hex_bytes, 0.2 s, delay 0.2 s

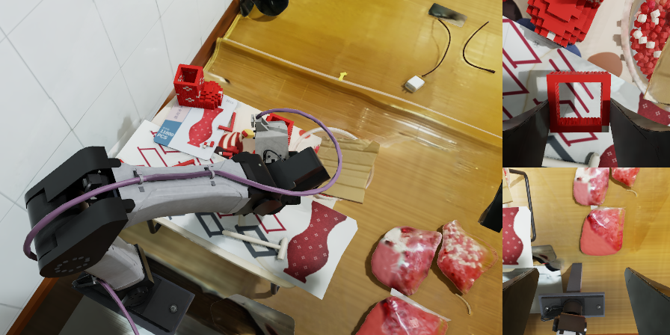R 362 488 155, 24 86 45, 89 0 -46, 87. L 55 735 319, 10 78 62, 99 -12 0, 54. Camera 800, 1 89 45, 100 -1 0

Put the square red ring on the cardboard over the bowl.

80080080080080080000083E8247BC7D98157E6857
